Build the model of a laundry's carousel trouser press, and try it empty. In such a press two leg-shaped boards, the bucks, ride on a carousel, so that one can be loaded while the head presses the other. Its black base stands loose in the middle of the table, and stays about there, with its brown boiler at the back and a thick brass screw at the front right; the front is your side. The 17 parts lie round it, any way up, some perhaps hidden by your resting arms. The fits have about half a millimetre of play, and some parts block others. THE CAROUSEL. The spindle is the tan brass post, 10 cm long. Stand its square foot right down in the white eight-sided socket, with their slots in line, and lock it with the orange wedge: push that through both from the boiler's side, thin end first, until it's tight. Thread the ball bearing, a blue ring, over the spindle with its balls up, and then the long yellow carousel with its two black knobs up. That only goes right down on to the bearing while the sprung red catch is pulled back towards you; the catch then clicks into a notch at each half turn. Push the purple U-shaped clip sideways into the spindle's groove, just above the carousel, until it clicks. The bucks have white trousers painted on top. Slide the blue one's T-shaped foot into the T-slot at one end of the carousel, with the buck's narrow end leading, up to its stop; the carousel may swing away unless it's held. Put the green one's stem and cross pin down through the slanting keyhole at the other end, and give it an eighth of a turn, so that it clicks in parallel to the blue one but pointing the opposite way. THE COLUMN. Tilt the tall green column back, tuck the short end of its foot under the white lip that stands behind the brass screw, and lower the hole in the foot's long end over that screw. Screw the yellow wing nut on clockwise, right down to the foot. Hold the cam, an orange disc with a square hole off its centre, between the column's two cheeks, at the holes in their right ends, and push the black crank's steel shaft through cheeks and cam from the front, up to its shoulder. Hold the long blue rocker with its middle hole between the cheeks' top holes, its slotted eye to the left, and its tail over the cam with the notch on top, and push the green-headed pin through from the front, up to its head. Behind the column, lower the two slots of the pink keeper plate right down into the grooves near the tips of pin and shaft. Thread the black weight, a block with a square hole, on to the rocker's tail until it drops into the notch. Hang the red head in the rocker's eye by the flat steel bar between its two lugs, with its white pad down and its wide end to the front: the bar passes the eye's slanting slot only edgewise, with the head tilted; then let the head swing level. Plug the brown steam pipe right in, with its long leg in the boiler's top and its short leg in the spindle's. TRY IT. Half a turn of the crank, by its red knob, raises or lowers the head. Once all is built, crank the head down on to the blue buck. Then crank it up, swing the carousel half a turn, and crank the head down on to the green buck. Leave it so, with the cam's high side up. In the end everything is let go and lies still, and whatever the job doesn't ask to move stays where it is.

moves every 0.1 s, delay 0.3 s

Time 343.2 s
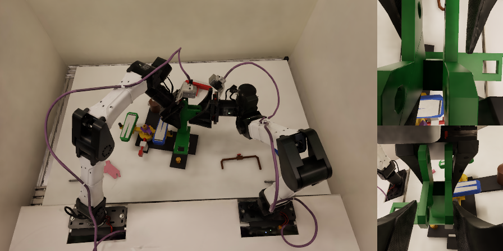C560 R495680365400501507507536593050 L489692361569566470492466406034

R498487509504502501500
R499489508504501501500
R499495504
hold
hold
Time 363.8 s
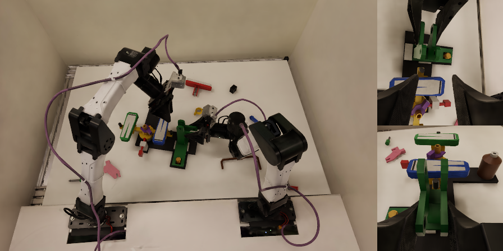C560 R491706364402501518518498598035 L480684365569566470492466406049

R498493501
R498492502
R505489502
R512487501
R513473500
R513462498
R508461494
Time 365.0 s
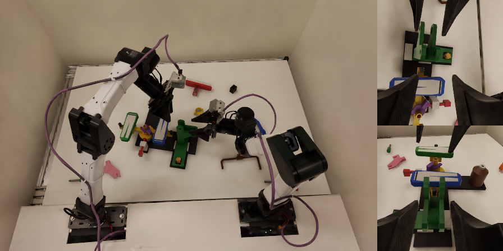C560 R496693363402499520520494598046 L480684365569566470492466406049

R500494502
R500492503
R500492503
R500492503
R500492503
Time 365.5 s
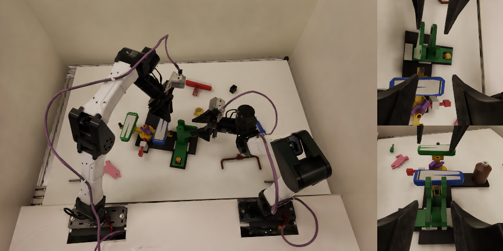C560 R497693362402502519519499598046 L480684365569566470492466406049

R500494501
R500497500
hold
hold
hold
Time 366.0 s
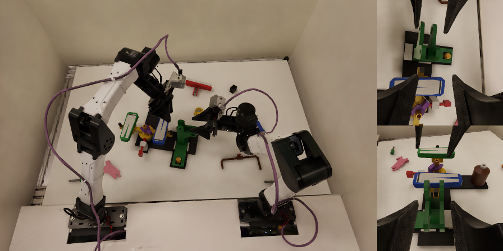C560 R497691363402501519519499598046 L480684365569566470492466406049

hold
L503503508497493499500
L506505516493487499500
L511509529486477498500
L514509541481469496500
L512518553478464495500
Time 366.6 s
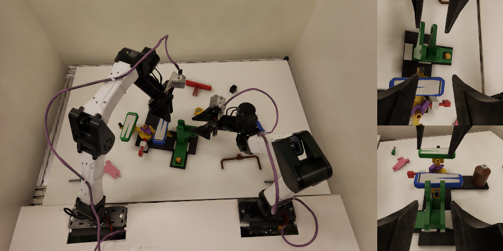C560 R497691363402501518518499598046 L481685366569566470495464407049

L509527561477462495500
L503541571489466498500
L498550581501470502500
L508554574517478507500
L517557566527484512500
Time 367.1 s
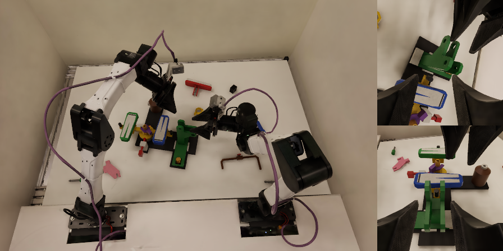C560 R497691363402501518518499598046 L483691380579560486527445421049

L527552550533489515500
L535541542537492515500
L537530532536494512500
L532520527534493509500
L525511524528493506500
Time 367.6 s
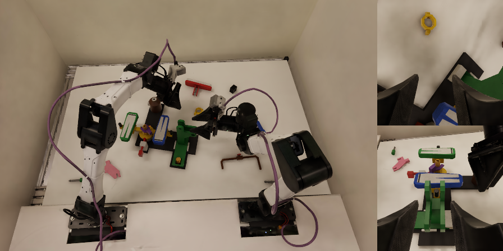C560 R497691363402501518518499598046 L488714396570570510546466418049

L522503521524494504500
L518496521519495501500
L515496518514496500500
L509495516510496499500
L505495515508496499500
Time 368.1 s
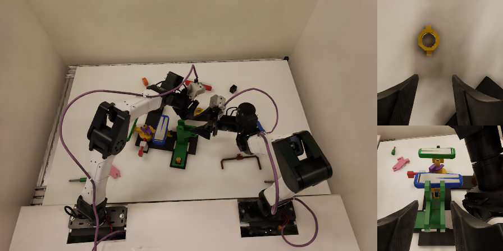C560 R497691363402501518518499598046 L499727396562574526548491413049

L503496513507497499500
L502497512506497499500
L502497511505497499500
L502497510505497500500
L502498509504497500500
